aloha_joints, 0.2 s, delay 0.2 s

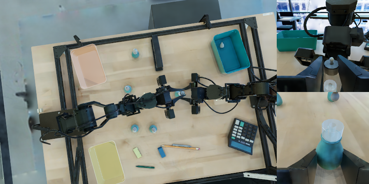R joints -6 112 22 63 1 0, 55 -72 26, 14 87 -47, 99 -16 1, 28. L joints 8 121 48 68 2 2, 56 -62 113, 8 -99 -11, -100 -8 -2, 19. Camera 34 131 1009, 6 -1 -100, -15 -99 0
[0.141, 2.118, 0.832, 1.178, 0.039, 0.033, 0.24, -0.108, 1.949, 0.380, 1.095, 0.022, 0.002, 0.36]

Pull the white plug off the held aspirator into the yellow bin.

[0.142, 1.938, 0.690, 1.043, 0.165, 0.065, 0.06, -0.108, 1.949, 0.380, 1.095, 0.022, 0.002, 0.19]
